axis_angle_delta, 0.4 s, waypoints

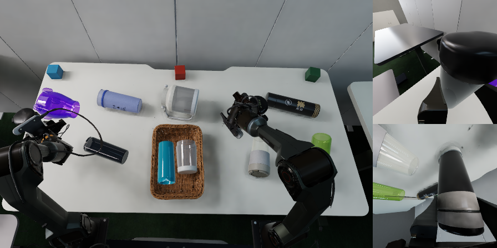R 431 -269 154, 49 -46 -74, 79 59 15, 77. L 340 544 122, 53 71 -46, 76 -64 -12, 65. Camera 5 1 923, 42 -2 -91, 1 -100 2

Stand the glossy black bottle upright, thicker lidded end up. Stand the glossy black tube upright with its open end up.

right position: -0.1 -0.7 0.2; rotation: -0.64 0.35 0.69 13.0; gripper: 3.6
left position: 1.0 0.7 -0.2; rotation: 0.13 -0.74 0.66 13.0; gripper: 2.4
